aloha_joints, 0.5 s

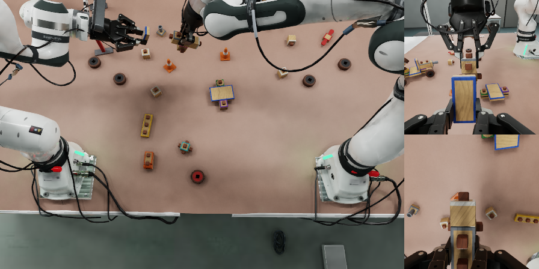R joints 27 20 31 -106 5 143 139, 373 82 257, -1 40 -92, -100 -3 -1, 32. L joints -13 -13 -5 -154 -92 118 140, 372 213 260, 4 -92 -38, -100 -4 -2, 31. Camera -264 -1 1123, 31 1 -95, 1 -100 0
[-0.219, -0.225, -0.080, -2.696, -1.611, 2.056, 2.450, 0.35, 0.471, 0.341, 0.535, -1.849, 0.095, 2.500, 2.426, 0.36]

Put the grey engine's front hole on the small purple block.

[-0.242, -0.180, -0.109, -2.667, -1.635, 2.068, 2.439, 0.00, 0.471, 0.341, 0.535, -1.849, 0.095, 2.500, 2.426, 0.00]
